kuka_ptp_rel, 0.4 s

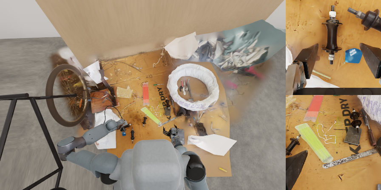R joints -115 73 27 123 11 -15 4, 291 -212 231, 79 11 -60, 14 -99 1, 101. L joints 25 -29 56 -100 -35 37 14, 319 219 107, 12 -24 -96, -90 -43 0, 64. Camera 72 37 1518, 39 -1 -92, -4 -100 0

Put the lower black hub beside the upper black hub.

L: PTP_REL {A1 -1.77, A2 -0.20, A3 1.22, A4 0.97, A5 1.40, A6 -0.38, A7 2.39}
L: GRIP(64.1)
